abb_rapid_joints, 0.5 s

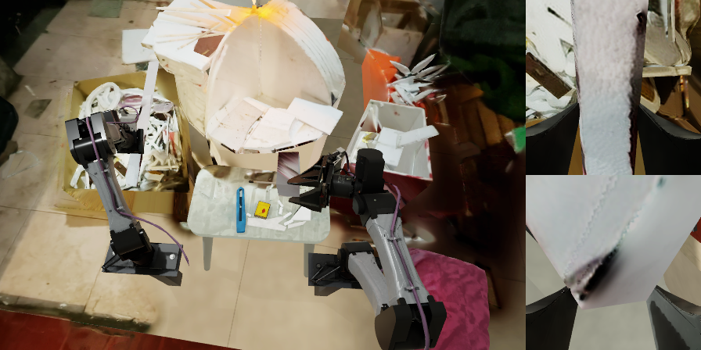R joints 8 43 35 -26 -67 75, 139 -119 684, 20 95 -22, -34 -15 -93, 62. L joints 25 146 86 -3 10 20, 459 505 290, 49 3 -87, 5 -100 -1, 53. Camera -193 -49 1389, 46 1 -89, 6 -100 2
T_ROB_R: MoveAbsJ [7.6,42.9,34.6,-26.2,-67.0,75.1], vmax, fine, tool0;
T_ROB_R: g_MoveTo 62.4;
T_ROB_L: MoveAbsJ [25.1,145.5,86.2,-2.8,10.4,20.1], vmax, fine, tool0;
T_ROB_L: g_MoveTo 53.2;

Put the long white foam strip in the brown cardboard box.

T_ROB_R: MoveAbsJ [7.6,43.8,34.7,-26.1,-66.7,75.1], vmax, fine, tool0;
T_ROB_R: g_MoveTo 22.1;
T_ROB_L: MoveAbsJ [23.9,148.0,87.1,-1.8,11.3,19.7], vmax, fine, tool0;
T_ROB_L: g_MoveTo 13.4;
